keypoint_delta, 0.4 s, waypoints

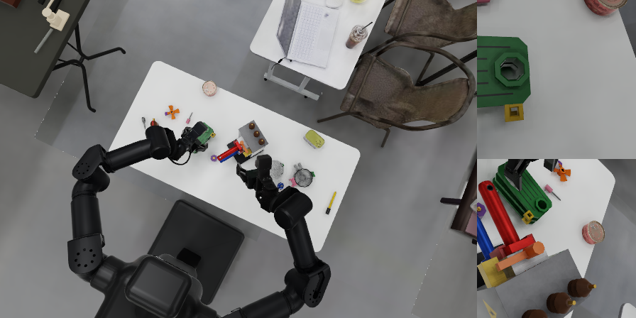R 37 1078 81, -32 74 59, 95 26 18, 69. L -188 1265 227, 25 88 40, 71 11 -70, 95. Camera 1383, 0 100 10, 100 0 0

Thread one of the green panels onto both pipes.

R500500500496498499505501501 L504496524493507470479523470
